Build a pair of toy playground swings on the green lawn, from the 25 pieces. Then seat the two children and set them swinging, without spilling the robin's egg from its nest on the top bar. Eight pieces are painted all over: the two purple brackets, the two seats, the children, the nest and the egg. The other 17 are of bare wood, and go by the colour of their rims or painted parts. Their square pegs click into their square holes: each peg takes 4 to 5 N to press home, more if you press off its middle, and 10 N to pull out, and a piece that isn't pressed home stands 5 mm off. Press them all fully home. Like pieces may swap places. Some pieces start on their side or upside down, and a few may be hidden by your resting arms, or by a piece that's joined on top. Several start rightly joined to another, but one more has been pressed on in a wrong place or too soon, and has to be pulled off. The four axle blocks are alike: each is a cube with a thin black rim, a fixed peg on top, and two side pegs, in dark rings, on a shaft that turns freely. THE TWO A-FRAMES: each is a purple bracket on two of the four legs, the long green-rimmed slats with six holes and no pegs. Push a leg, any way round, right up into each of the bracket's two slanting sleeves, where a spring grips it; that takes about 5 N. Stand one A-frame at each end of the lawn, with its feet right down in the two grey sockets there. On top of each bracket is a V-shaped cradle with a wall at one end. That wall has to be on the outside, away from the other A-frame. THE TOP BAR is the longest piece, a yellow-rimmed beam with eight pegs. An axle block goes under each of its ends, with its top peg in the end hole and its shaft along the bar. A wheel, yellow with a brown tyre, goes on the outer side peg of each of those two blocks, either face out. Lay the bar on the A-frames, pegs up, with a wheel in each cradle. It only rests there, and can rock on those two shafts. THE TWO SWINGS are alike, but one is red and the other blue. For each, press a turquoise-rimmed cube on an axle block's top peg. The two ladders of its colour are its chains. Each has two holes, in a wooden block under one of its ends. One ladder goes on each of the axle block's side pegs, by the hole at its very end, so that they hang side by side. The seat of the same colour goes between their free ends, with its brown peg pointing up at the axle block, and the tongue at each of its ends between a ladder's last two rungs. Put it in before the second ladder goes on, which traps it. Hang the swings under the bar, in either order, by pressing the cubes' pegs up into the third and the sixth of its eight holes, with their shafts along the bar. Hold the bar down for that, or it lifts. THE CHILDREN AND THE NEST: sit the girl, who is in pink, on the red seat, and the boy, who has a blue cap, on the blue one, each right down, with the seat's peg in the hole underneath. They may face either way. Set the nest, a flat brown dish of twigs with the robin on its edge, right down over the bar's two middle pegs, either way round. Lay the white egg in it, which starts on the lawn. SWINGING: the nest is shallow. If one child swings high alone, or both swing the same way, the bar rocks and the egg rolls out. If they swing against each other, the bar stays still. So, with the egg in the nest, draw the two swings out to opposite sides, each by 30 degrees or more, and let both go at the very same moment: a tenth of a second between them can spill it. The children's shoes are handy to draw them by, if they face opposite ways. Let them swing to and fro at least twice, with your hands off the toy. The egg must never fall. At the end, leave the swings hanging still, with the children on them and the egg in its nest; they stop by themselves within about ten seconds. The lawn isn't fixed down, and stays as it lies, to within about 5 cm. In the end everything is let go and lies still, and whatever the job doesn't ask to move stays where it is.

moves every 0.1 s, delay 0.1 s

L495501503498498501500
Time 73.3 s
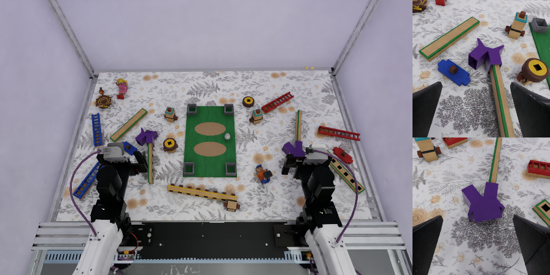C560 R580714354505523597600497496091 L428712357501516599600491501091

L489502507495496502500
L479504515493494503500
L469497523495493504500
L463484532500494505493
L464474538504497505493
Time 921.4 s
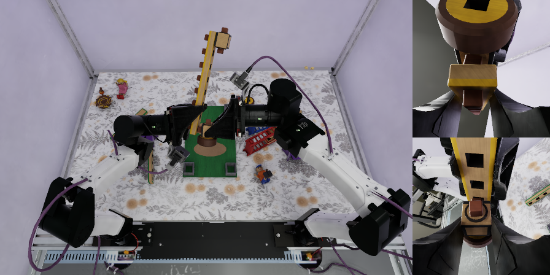C560 R496648340400508506509567574032 L496638349597478489523566571031

L502504501
L502504501
L502505501
L502504501
R500501504501502500490 L503504498500502502490
R501501509501504500490 L504504494500503502490
R502500510502505500490 L504504493501504502490
R502500511502505500490 L504504492501504502490
R502500513502506500490 L504504491501505502490
R502499514502507500490 L504505490501505503490
R502499514502507500490 L504505490501505503490
R503499513502506500490 L504505491501504502490
R503499512502505500490 L504505492501504502490
R503500511502505500490 L504504492501504502490
R503499511502505500490 L504505492501504502490
R503499511502505500490 L504504492501504502490
R501500508502504500490 L503504494501503502490
R500500505502503500490 L502504496501502502490
R500501504501502500490 L501504498
R501501503501501500490 L501504499500501501490
R501502501500501500490 L501503501
R501503499500500499490 L501503502499500501490
R501503500 L501503502
R501503500 L501503502
R501503500 L501503502
R501503500 L501503502
R501503500 L501503502
R501503500 L501503502
R501503500 L501503502
R501502500 L501503502
R501502500 L501503502
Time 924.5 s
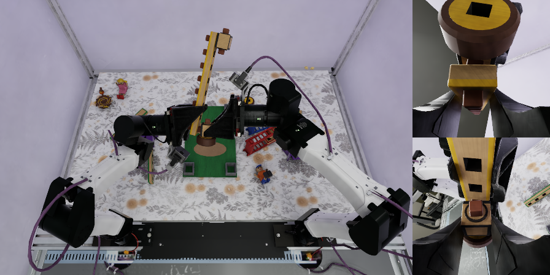C560 R496648341401508507510566574032 L496639348597479488524567571031

R501502499 L501502501
hold
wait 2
R500501501500503500490 L502501498
R499500503500507501490 L503501496500502500490
R499500503500509501490 L503500496
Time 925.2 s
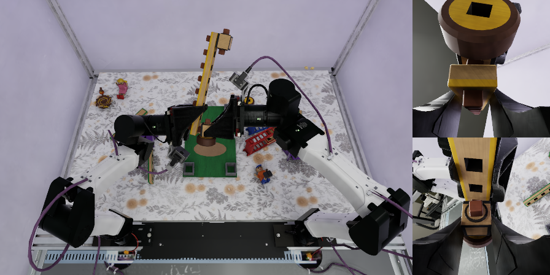C560 R496649341401509508512567574032 L496639349597479488523567570031

R499499502501511502490 L503500495
R499499502500512502490 L503500496
R499499502500513502490 L503500496
R499499502500512503490 L503500496
R499499502500512503490 L503500496
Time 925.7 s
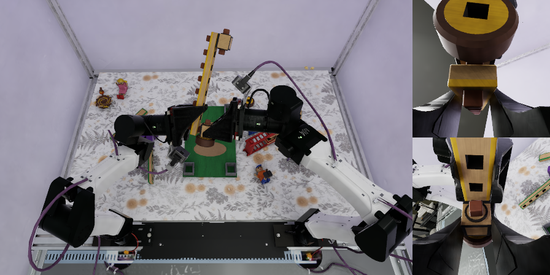C560 R496649340402509520520566572032 L496639349597479488523567571031

R499499503499509503490 L503500496
R500498503499506503490 L502500496
R497498504500503503490 L503500494500502500490
R494498505500503503490 L504500493500503501490
R494498505500503503490 L504500492500504501490
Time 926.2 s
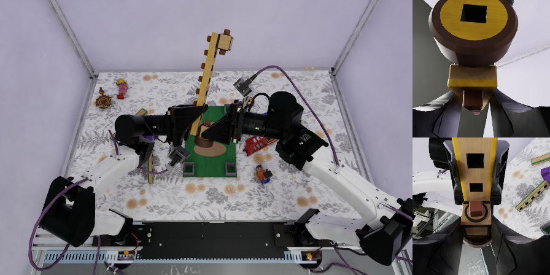C560 R495649340404509525525566571032 L496639349597479488523567570031

R494498506500503503490 L505501491500504501490
R495497506501502503490 L506501490500504501490
R495498506501502503490 L506501490500505501490
R495498506501503504490 L506501490500505501490
R495498506501504505490 L506501490500505501490
R495497506501504503490 L506501490500505501490
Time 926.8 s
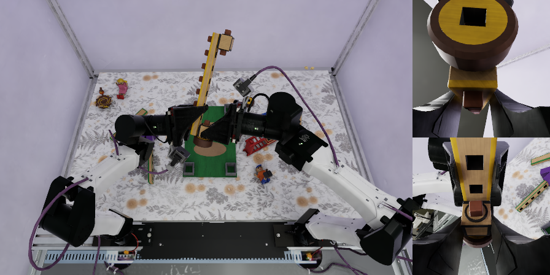C560 R495649341404509527525567570032 L496640349597479488523567570031

R495496506501503501490 L505501490500505501490
R497496507501501500490 L505501489500505501490
R498496509501499500490 L505501489500505501490
R498497508502499503490 L505501489500505501490
R498498507503499505490 L505501489500505501490
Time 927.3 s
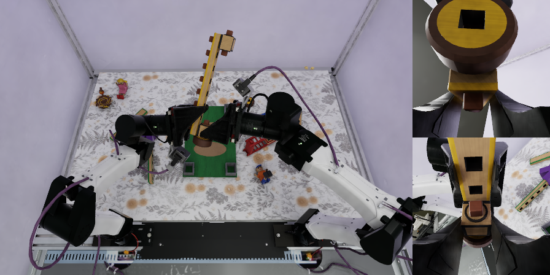C560 R495649341404510527526567569032 L496640349597479488523567570031

R497498503503499504490 L503500492500503501490
R497497501502499503490 L501499494500502501490
R498497501 L500499495
R500497501 L498498498500500500490
R502497501 L497497500
R502497501 L497497500501499500490
R502497501 L498497498501500500490
R501497502 L500498496500501500490
R501497501 L500498496
R501497500 L499498496
R500497500 L499498497
R500497500 L499498497
R500497500 L499498497
R500497500 L499498497
R501497500 L499498497
R500497500 L499498497
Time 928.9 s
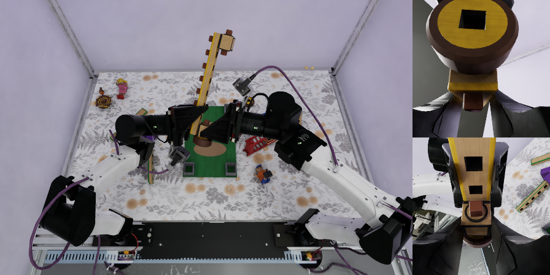C560 R494649341404508526525567570032 L496640349597479488523567570031

R500497500 L499498497
R500497500 L499498497
R500497500 L499498497
R501498500500500501490 L498498500500500500490
R502500499 L497499502500499500490
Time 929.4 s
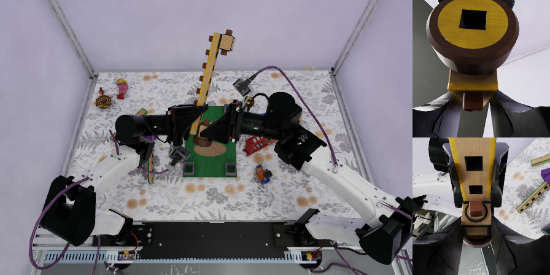C560 R494649341404508526524567570032 L496639349597479488523567570031

R503501500500500500490 L496499505500498500490
R503501499 L496499506
R503501498 L495499506500497499490
R503501499 L496498505
R503501499 L496499505
R503501499 L496499505
R503501499 L496499505
R503501499 L496499505
R503501499 L496499505
R503501499 L496499505
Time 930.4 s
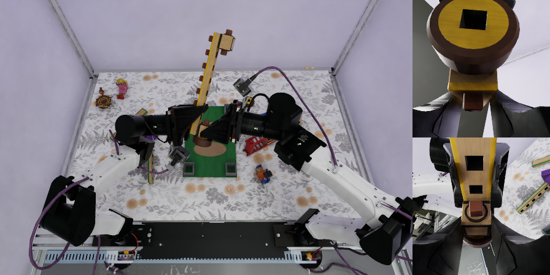C560 R495649341404507526524567571032 L496639350597478489523568570031

R502501499 L498499504
R501501499 L498499503
R501501499 L498499503
R501501499 L498499503
L498499503
R501502499 L498499503
L499499503
R501502499 L499500503
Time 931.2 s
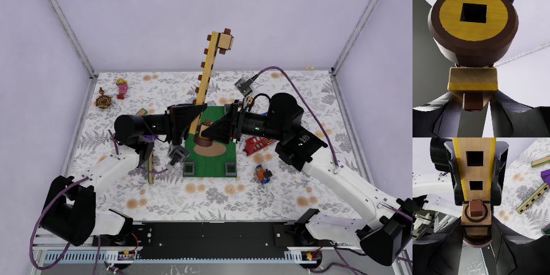C560 R495649341404507527524567571032 L496639350597478489523567570031

R500502499 L500500502
R500502499 L500500502
R500502499 L500500502
R500502499 L500500502
R500502499 L500500502
R500502499 L500500502
R500502500 L500500502
R500502500 L500500502
R500502500 L500500502
R500502500
R500502500 L500500502
L500500502
R499502500
R499502500
R499502499
R497501501500501499490 L502501498500501501490
R495499503500503500490 L504501495500503501490
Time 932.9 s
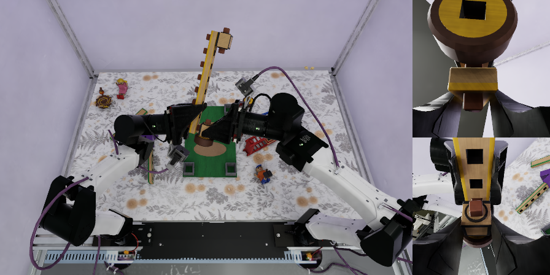C560 R495649341404507527525567570032 L495639350597478490523567571031

R492499504501503500490 L505502493500504501490
R490498507501503500490 L506502491500505501490
R490498506 L506501490501505501490
R491497505 L504500491501504501490
R493497503501502502490 L504499490501504501490
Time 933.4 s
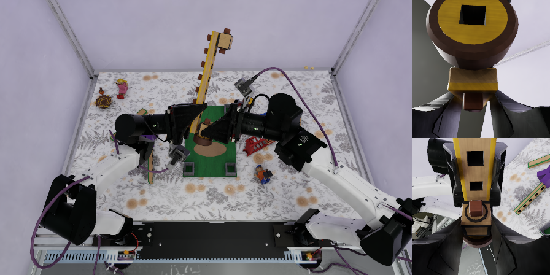C560 R495650342405508529527567569032 L496640351597478490522568570031

R493496503502502503490 L504499489501504501490
R493497503502503504490 L504499490501504501490
R493497502502504505490 L504499489501504501490
R493497502502505504490 L504499489501504501490
R493496502501505502490 L504499489501504501490
R493496502500504500490 L504499490500504501490
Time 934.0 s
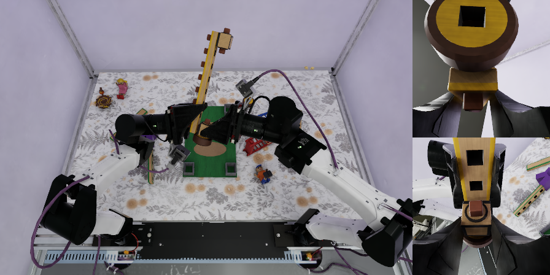C560 R495650342406506533528567569032 L496640351597478490522567571031

R493496502500503499490 L504499490500504501490
R494496504500501500490 L504500490500505501490
R495497505501499502490 L504499490500505501490
R495497505502497503490 L504499489500505501490
R495498505502496504490 L504499489500505501490
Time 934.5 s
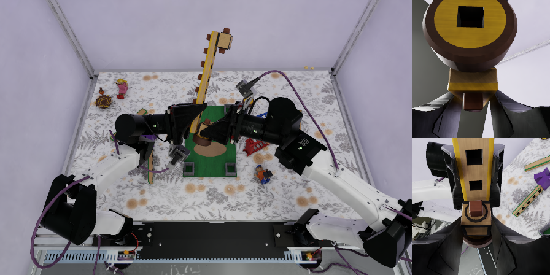C560 R495650342406507534529567569032 L496640351597478490522567571031

R493498502503497505490 L504500490500505501490
R492498500502500505490 L504500490500505501490
R492497500501503504490 L504499489500505501490
R494497501500504501490 L504500489500505501490
R495497503500502500490 L504500489500505501490
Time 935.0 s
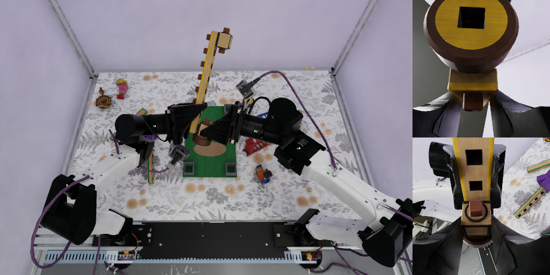C560 R495650342406504533527567569032 L496640351597478490522567571031

R496497505500500499490 L504500490499505501490
R496497504 L503499492499504501490
R497497503 L501499495499502501490
R497497501 L499498497500501500490
R497496501 L499498497
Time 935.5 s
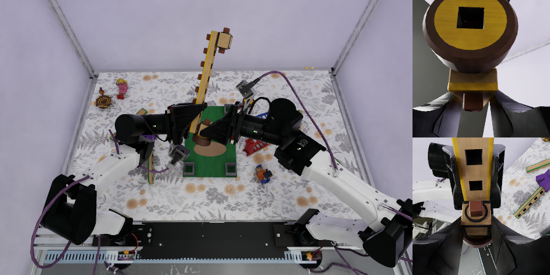C560 R495650342406505533528567569032 L496640351597478491522567571031

R497496500 L498497498500501500490
R498496499501498499490 L496496500500499499490
R498496499 L497496500
R498496499 L497496499
R498496499 L498496498
R498496499 L498496498
R497496499 L498496498
R497496499 L498497497
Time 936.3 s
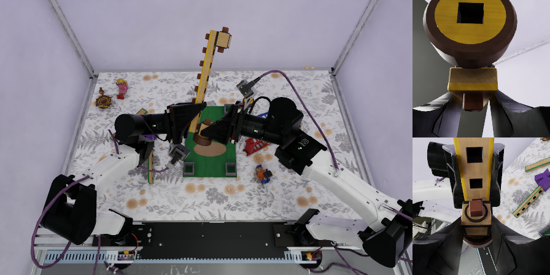C560 R495650342406506533528566569032 L495640351597478491522567571031

R497496499 L498497498
R497496499 L498497498
R497496499 L498497498
R497496499 L498497497
R497496499 L499497497
R497497498 L499497497
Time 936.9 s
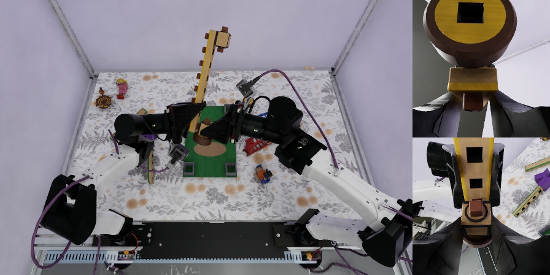C560 R495649342406506533528566569032 L495640351597478491521567571031

R498497498 L499497497
R499498498 L499498497
R499497499 L499498497
R499498499 L499498497
R499498499 L499498497
R499498499 L499498497
R499498499 L499498497
R499498499 L499498498
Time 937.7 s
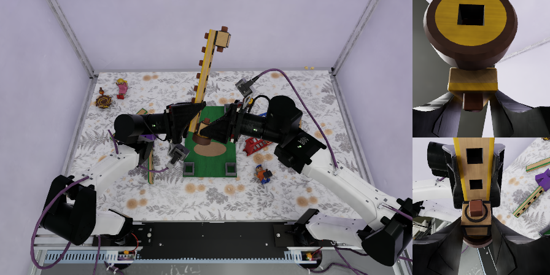C560 R494649342405506532528566570032 L495639351597478491522567571031

L500499498
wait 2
R499500503500499500490 L502501496500502501490
R498500505499497499490 L504502494500503501490
R497500505499496499490 L505502493500503501490
R495500504500497499490 L507503492500505502490
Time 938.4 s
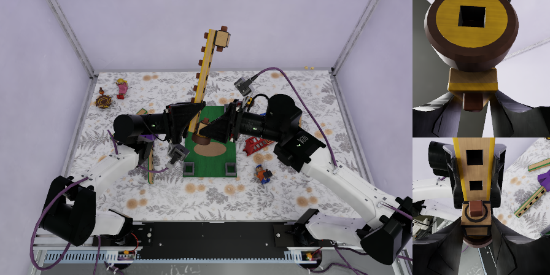C560 R494648342404506529525567570032 L495639351597477492522567571031

R493501504 L509505490500506502490
R492501504 L509506489500506503490
R495502505 L509506489500506503490
R496502504501503501490 L509506489500506503490
R497502503501503501490 L508506490500506503490
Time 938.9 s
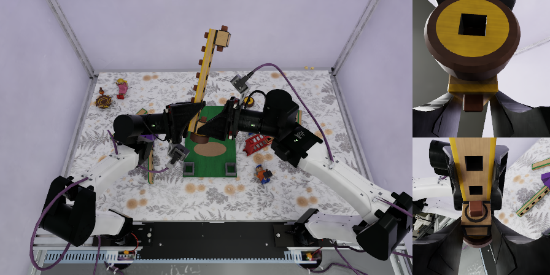C560 R493648343404507526524567571032 L495639351597477492522567571031

R497502503501503501490 L508506490500506503490
R497502503501504502490 L508506490500506503490
R498502503501504502490 L508506490500506503490
R498503503501504502490 L508506490500506503490
R497503503501504502490 L508506491500506503490
R497503503501504502490 L508506490500506503490
R498503503501504502490 L508505491500506502490
R498503503501504502490 L508505491500505502490
R497502503501504502490 L508505491500505503490
R498503503501504502490 L508506491500506503490
R498503503501504502490 L508506491500505503490
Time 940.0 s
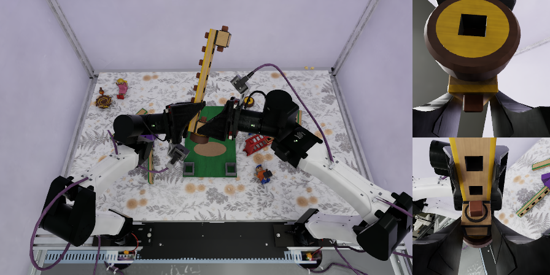C560 R493648343404506526523567571032 L495638351597477492522567571031

R498503503501504502490 L508506491500505503490
R498503503500504502490 L508506491500505502490
R498502502500502501490 L506503493500504502490
R499501500500500500490 L504502495500503501490
L504501495
R500501500 L502501497500501500490
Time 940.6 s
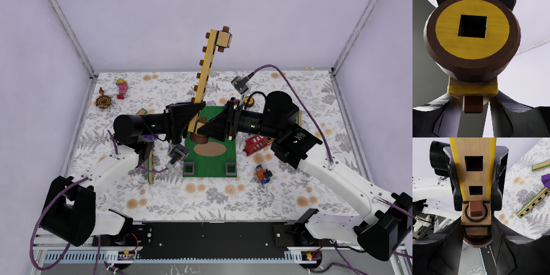C560 R492648343404505527523566571032 L495638351597477491522567571031

R502500501 L500500500
R503501501 L499500501500499500490
R503500500 L498499502
R503500500500499499490 L498499503500499499490
R503501499 L499499502
R503501499 L499499502
R502501498 L499499502
R502501498 L499499502
R502501498 L499499502
R502501498 L499499502
R502501498 L499499502
R502501498 L499500502
R502501499 L499500503
R502502499 L499500503
R502502499 L499501504
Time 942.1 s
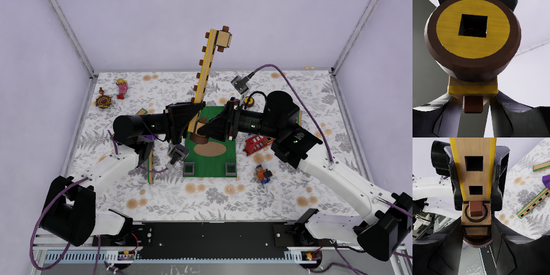C560 R493648342403505526522566572032 L495638350597477491523566571031

R502502499 L499501504
R502502499 L499501504
R502502499 L499501504
R501502498498500499522 L498501504
R500502497498499499523 L498501505499498500490
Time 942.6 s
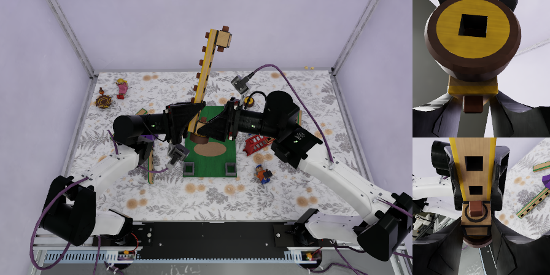C560 R493648342403505526522566572032 L495638350597476491523566572031

R500502497498499499522 L498501505
L498501505
R500500502 L498501504
R500500502 L498501504
R508499502499503500500 L498501504
R516499501499504500500 L498501504
R528499497499504500500 L499502504496496501490
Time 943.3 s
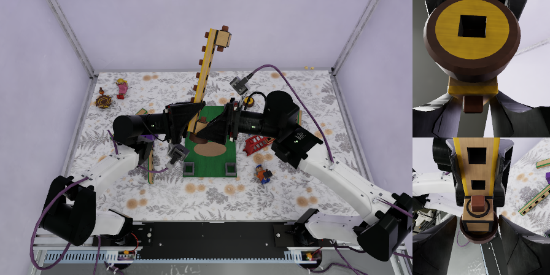C560 R494648341403506523521566572054 L494638351597476491523566571031

R536501494499503499500 L500502502493495501490
R540511494497507494500 L496506501487491501490
R541522496495512488500 L493510499484488501490
R540534502492515484500 L490517501481486503490
R542540507491517482500 L490521503480487504490
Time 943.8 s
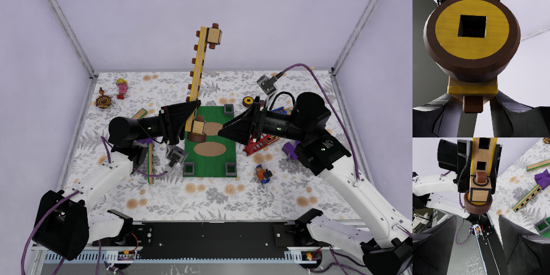C560 R510644338405507531528563573054 L491637350597475505516575564031

R536538511492516483500 L492523506482489504490
R536539514492516484500 L491528508483489505490
R537536514494516484500 L490531508483489505490
R538533514495516485500 L489529506484489505490
R539533513496516485500 L487526502485490505490
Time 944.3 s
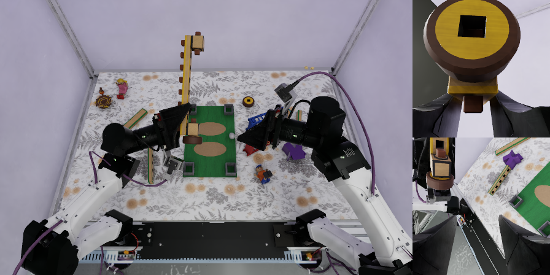C560 R524654341415525546551560562054 L485643352595480525505587549031

R540534513497516485500 L486525501486490505490
R540534514497516485500 L486528501485491505490
R541537514496516485500 L485530501485491505490
R541540514495515485500 L484531502485490506490
R542543514494515485500 L483531502484490506490
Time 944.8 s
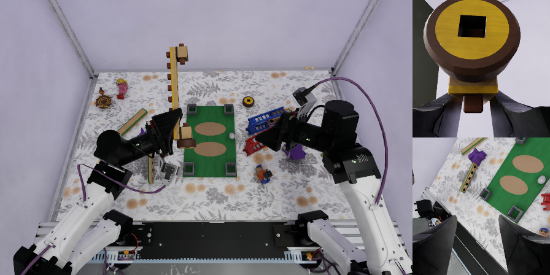C560 R539661345429535560569551551054 L479648351590488541496593535031

R543546514494515485500 L482531501484491506490
R543547513493515485500 L482531501484491506490
R542546512493515485500 L482530501484491505490
R542544512494515485500 L483529499484492505490
R543544512494515485500 L482528498485492505490
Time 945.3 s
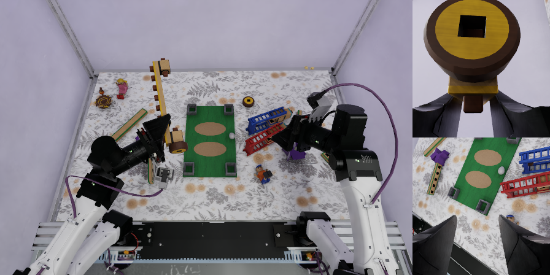C560 R553672350446546570583541537054 L470656351583501556487597518031

R543543512494515485500 L482526498485492505490
R544543512494516485500 L481523497486492505490
R544543513493516484500 L481520496486492505490
R542540512494516485500 L482514495488493504490
R544538514495517484500 L481512494489493504490
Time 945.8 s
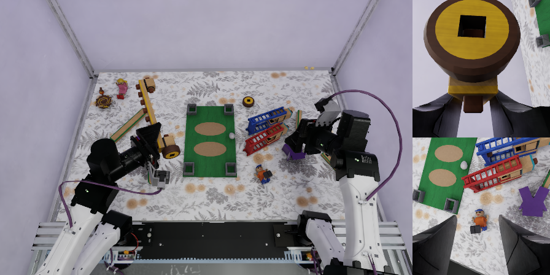C560 R567682353466556576593528522054 L460669352571520567478597494031

R547537515496518483500 L479512494489492504490
R541533514497517486500 L484509494491494504490
R540531513497518484500 L482511494489494505490
R539529513497519483500 L479514494488493506490
R534524511498519483500 L474517495486491508490
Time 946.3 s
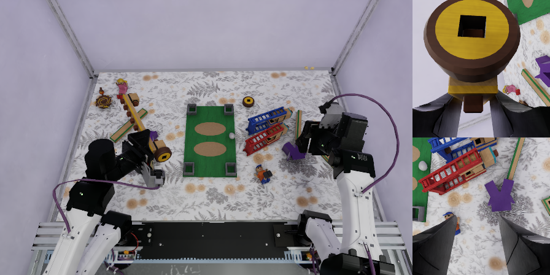C560 R580692357488562577599514504054 L450677351558537573474593474031

R528519509498518484500 L473522495485491509490
R518514505498513489500 L474526495483492510490
R514511504499511493500 L473527495483492511490
R512511502498509496500 L473526496483492511490
R509511501498508498500 L474524496484493512490
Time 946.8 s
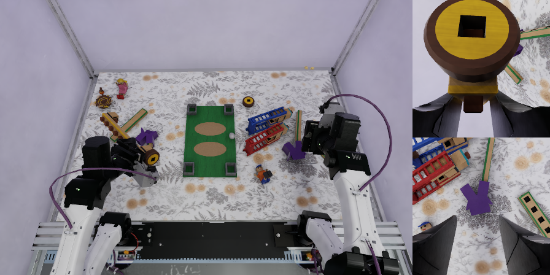C560 R585694359503563578600501495054 L436689350536560571471580447031

R506512501498506499500 L474523497484493512490
R505512501498505499500 L474523498484493512490
R504512501498505500500 L473523499484494512490
R504512501498505500500 L473523499484494513490
R504512501498505500500 L474522499484494513490
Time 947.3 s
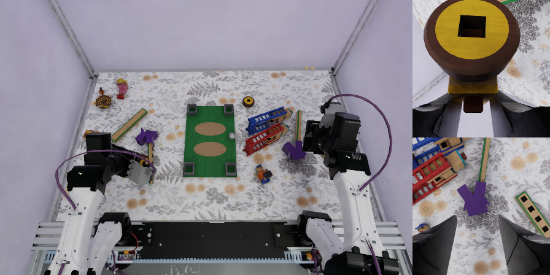C560 R586694359504563578600501494054 L423702348514581557470558425031

R504512501498505500500 L475521500484495513490
R504512501498505500500 L476521500484495513490
R503511501498504500500 L476522501484495514490
R502506501499503499500 L479522501484496514490
R502501501 L481523501483496514490
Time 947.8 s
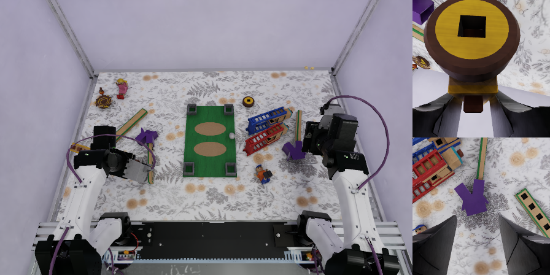C560 R586697359507565576600501490054 L413713347493593535471531410031

L484523501483496514490
L487520502485496513490
L493512504490498509490
L496509505492498508490
L499507506494498507490
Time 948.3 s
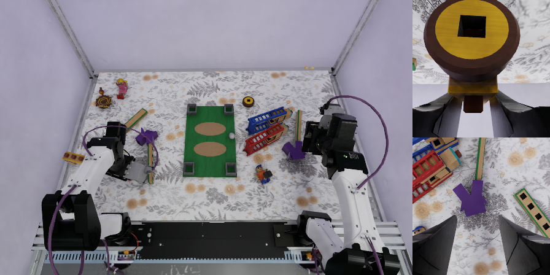C560 R587697359508564576599500490054 L406723346476596513473506404031

L501507505494499505490
L503508503496499503490
L503506503
L505506503
L505508501
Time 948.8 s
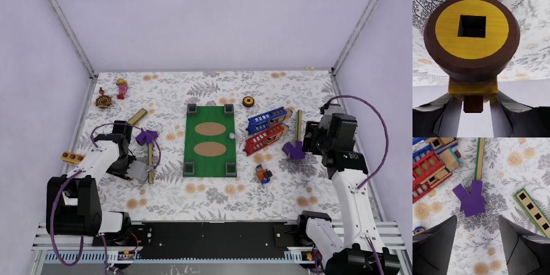C560 R587697359508564576599500489054 L405726348469595509475501403031

L506511499498501498490
L506513496497501498490
L506513494496502498490
L506512492496502498490
L506509492496502498490
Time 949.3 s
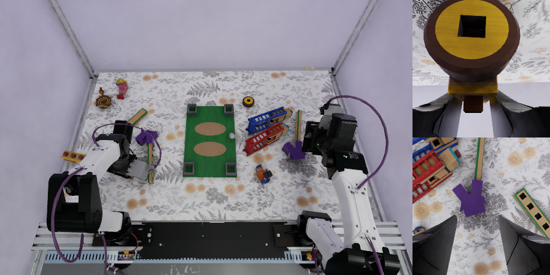C560 R587697359508564576599500489054 L405727349469595510475503403031

L506508492496502498490
L506507492495502498490
L506507492495502498490
L506507492495502498490
L506507492495502498490
L506507492495502498490
L506507492495502498490
L505507493496502498490
L504506493497501498490
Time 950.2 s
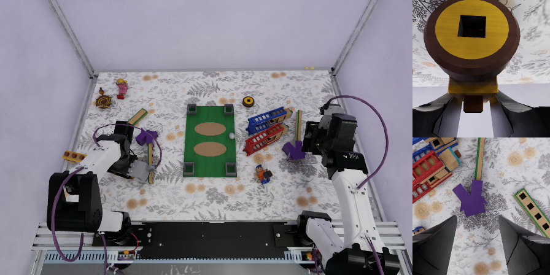C560 R587697359508564576599500489054 L406728349469595510474502403031

L503505494497501498490
L503503496498501498490
L503502497
L503502497
L503502497
L503502497
L503502497
L503502497
L503502497
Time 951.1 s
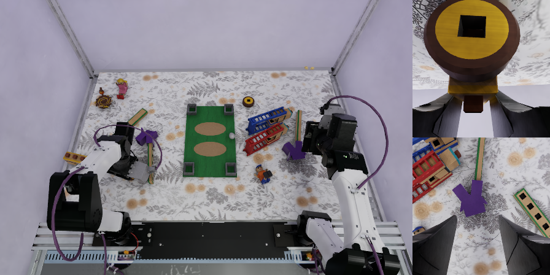C560 R587697359508564576599500489054 L406729348470595509474501403031

L502501497
L501501497
L501501498
L501501498
L501501497
L501501498
L501501498
L501501498
L501501498
L501501498
L501501498
L501501498
L501501498
L500501498
hold
R492492503498499500500
R485484505496497500500
R472472511491495500500
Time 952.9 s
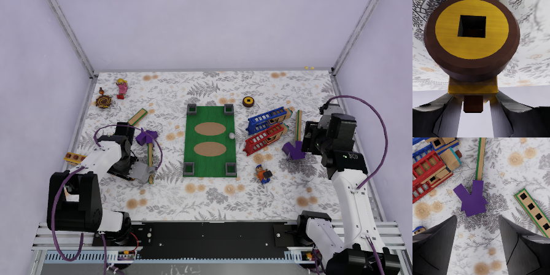C560 R584696359506565576600500492054 L406729348470595509474501403031

R465461516488495499500
R462468515486496499500
R464481511484497498500
R469492505483499498500
R469499506483499497500
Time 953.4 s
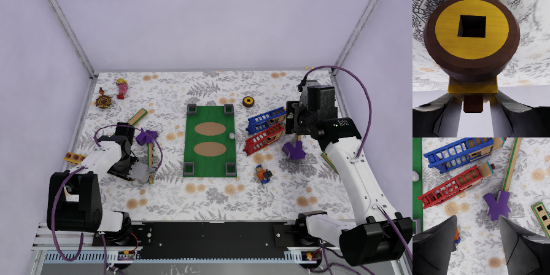C560 R567684369498574567600499504054 L406729348470595509474500404031

R468502508485499497500
R467506509485498497500
R480505504489500498500
R481508505490500498500
R479511505490499498500
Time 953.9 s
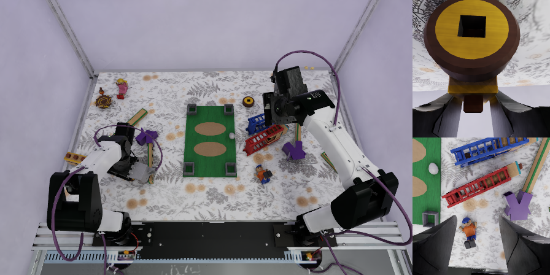C560 R554687373496583556600499510054 L406729348470595509474500404031

R470513511489497497500
R478512508491498497500
R480516507491499497500
R482518506491499498500
R475520510491497498500
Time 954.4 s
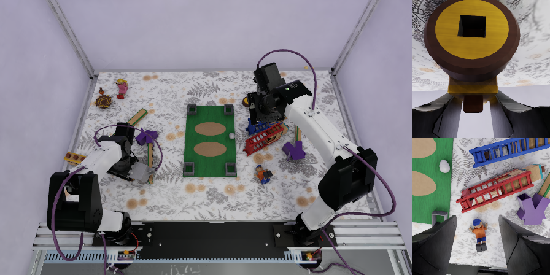C560 R543693378495588547599498515054 L406729348470595509474500404031

R481517507492498498500
R481521505492498498505
R480521506492497499505
R475526509492496500500
R480521507493497500500
